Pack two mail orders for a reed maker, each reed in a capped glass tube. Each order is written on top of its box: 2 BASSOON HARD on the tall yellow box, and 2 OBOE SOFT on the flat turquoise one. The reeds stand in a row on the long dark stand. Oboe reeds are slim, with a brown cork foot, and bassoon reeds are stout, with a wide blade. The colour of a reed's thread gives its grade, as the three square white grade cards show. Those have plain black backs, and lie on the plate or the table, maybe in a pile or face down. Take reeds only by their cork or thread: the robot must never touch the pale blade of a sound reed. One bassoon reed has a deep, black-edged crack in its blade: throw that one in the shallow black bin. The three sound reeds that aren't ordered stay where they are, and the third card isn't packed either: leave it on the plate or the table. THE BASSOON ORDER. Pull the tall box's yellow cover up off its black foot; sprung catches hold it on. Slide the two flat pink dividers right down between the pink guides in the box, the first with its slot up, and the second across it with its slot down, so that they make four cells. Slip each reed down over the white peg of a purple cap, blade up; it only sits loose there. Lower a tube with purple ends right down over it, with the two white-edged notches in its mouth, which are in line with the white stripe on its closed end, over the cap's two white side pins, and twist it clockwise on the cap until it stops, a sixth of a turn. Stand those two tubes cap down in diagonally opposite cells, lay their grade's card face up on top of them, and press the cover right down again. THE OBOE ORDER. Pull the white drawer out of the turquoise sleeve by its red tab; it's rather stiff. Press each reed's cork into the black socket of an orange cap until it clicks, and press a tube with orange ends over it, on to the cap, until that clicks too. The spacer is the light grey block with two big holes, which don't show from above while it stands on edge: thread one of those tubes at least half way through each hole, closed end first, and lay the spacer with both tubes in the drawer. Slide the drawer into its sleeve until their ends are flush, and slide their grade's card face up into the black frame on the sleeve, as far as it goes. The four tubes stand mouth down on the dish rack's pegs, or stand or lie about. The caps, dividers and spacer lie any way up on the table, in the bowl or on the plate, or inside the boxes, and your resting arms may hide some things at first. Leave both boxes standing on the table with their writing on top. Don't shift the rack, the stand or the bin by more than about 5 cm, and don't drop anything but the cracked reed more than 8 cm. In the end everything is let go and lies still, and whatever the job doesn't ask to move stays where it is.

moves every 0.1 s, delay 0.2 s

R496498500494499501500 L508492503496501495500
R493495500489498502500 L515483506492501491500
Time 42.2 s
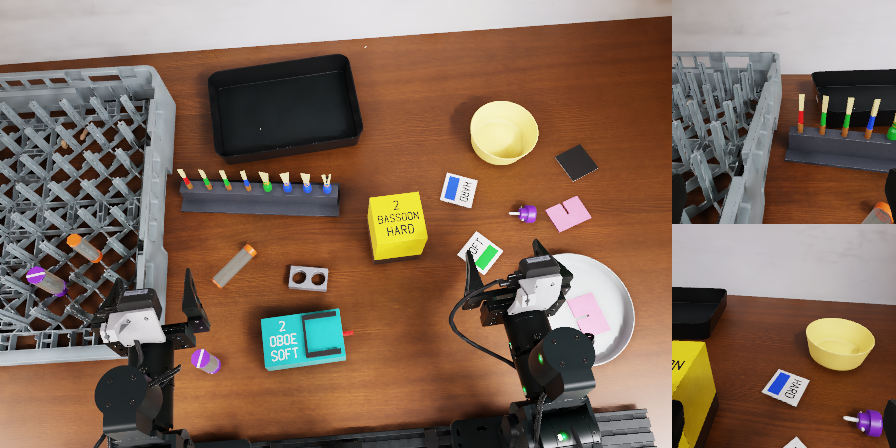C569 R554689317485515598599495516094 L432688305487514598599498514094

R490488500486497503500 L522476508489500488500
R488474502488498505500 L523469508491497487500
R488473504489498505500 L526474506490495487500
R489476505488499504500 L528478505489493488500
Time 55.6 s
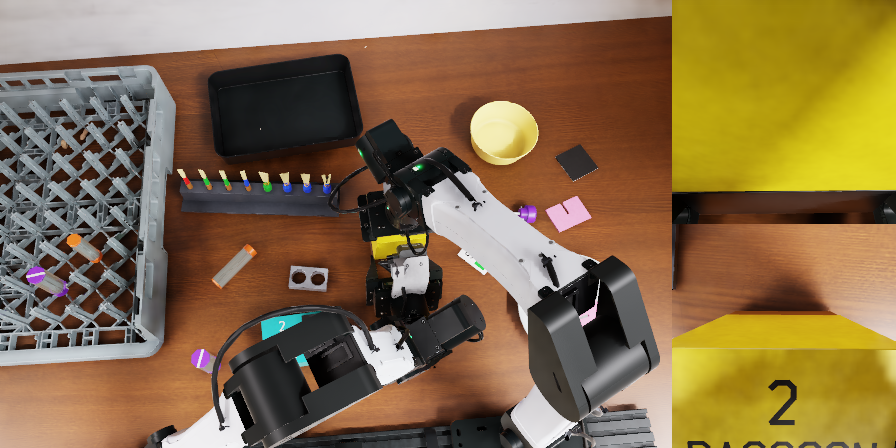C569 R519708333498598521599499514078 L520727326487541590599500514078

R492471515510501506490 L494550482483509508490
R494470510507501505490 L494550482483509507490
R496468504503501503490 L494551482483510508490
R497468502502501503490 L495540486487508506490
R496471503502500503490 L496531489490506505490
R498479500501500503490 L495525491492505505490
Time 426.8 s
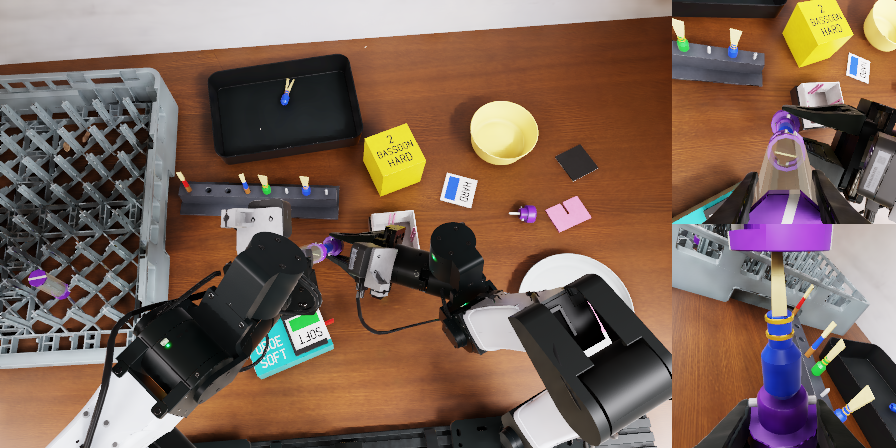C569 R493697320407518534521450584029 L484670308528572564594467496026

L502506503
L502507503
L503507503
L502507502
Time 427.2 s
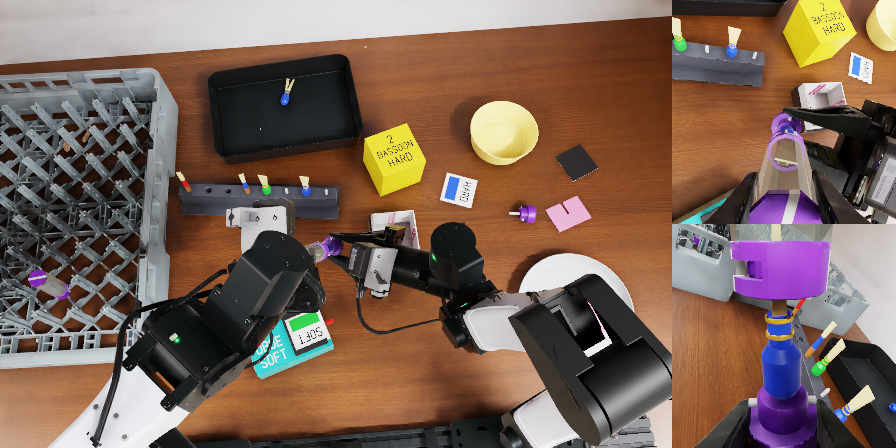C569 R493697320407518534521450584029 L485672309528572564594467496026

L502507503
L502507503
L502507503
L502507502
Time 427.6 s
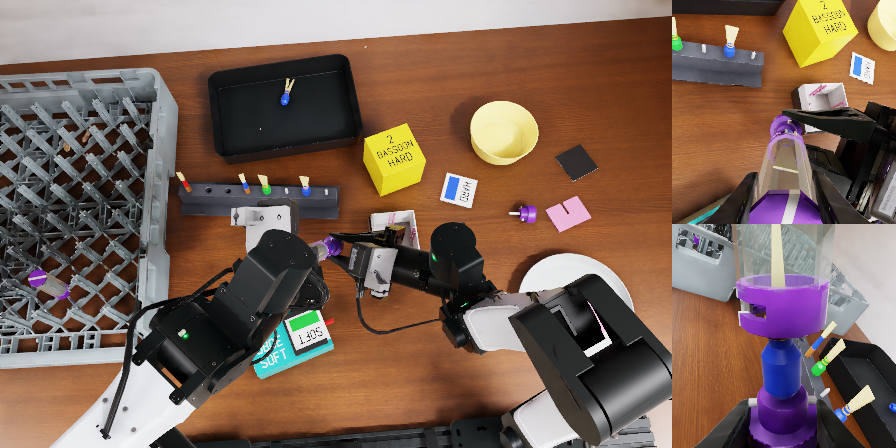C569 R493697320407518534521450584029 L486674310528572564594467496026

L503507503
L502507503
L502505502
L501504501
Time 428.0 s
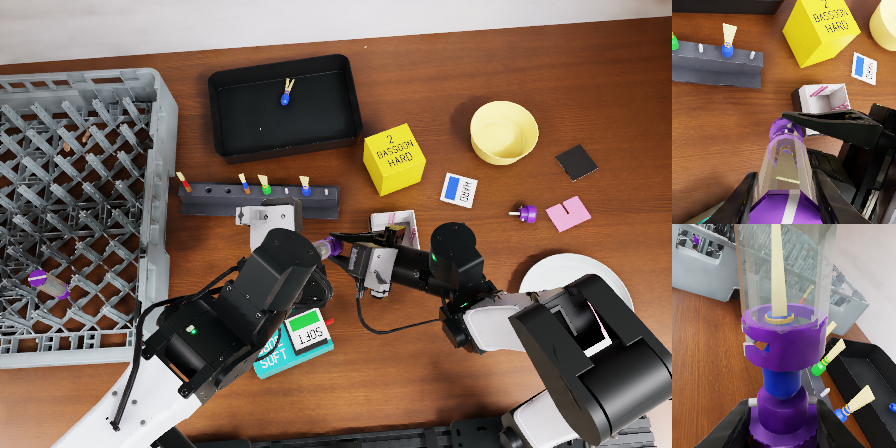C569 R493697320407518534521450584029 L486676311527572564594467496026

hold
hold
hold
hold
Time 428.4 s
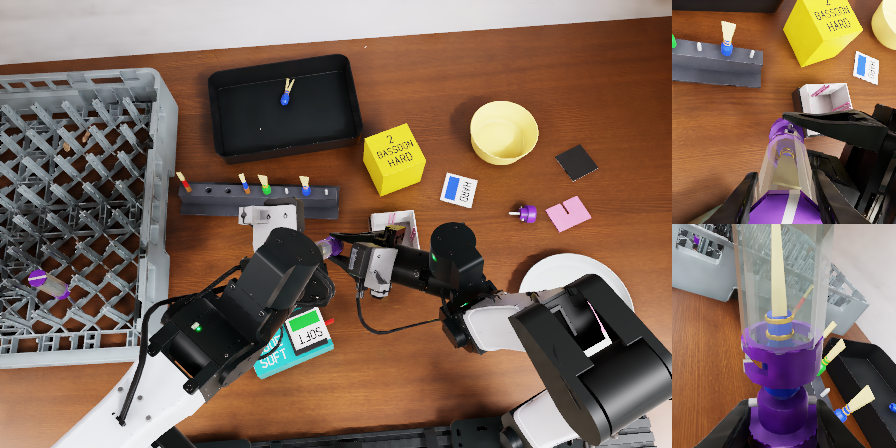C569 R493697320407518534521450584029 L487677311527572564594467496026

hold
L501501501
L501502501
L501503501
L501504501
L502504502
